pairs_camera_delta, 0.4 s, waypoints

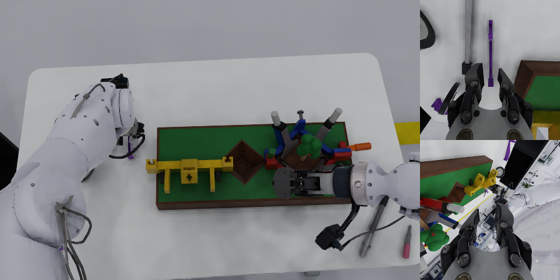R 144 85 831, -83 7 55, -55 -5 -83, 30. L -207 -14 1066, -1 18 98, 100 -7 3, 28. Camera 1019, 0 -39 -92

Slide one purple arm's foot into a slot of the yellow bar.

R: grip=+1 | L: position x=-1 y=+6 z=+28 rotation rx=-0.1 ry=+0.0 rz=+0.0 grip=-1
